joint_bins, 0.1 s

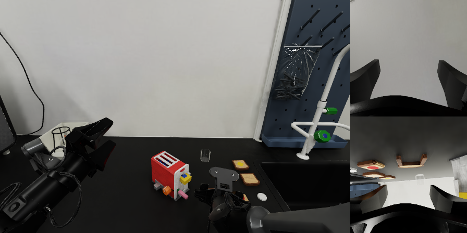R joints 37 109 -52 81 -40 -44, 423 -166 74, 85 -18 -50, 24 97 6, 79. L joints -21 75 -34 8 -52 -77, 346 144 335, 85 -39 35, 44 18 -88, 85. Camera -1 -16 531, 92 0 -39, 0 -100 0

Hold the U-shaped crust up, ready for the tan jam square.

127 130 126 129 129 127 235 127 126 128 125 128 127 254
